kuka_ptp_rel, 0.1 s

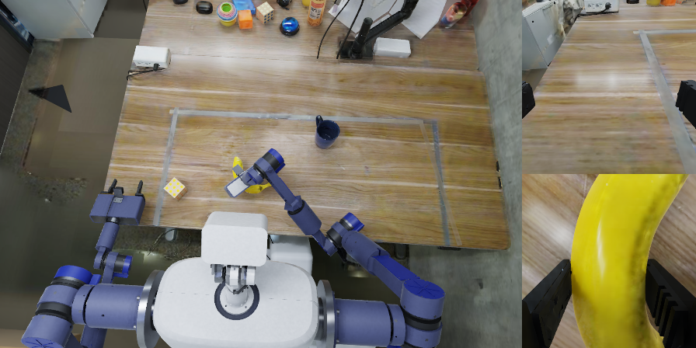R joints -37 106 49 -94 8 109 7, 414 42 65, 23 20 -95, 66 -75 0, 37. L joints 96 91 -77 -132 23 37 -15, 367 433 103, 93 1 -37, 0 -100 -2, 82. Camera 71 -49 1247, 30 2 -95, 6 -100 0

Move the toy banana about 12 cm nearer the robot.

R: PTP_REL {A1 -1.16, A2 -0.12, A3 -1.26, A4 -1.02, A5 -0.48, A6 0.05, A7 0.82}
R: GRIP(0.0)
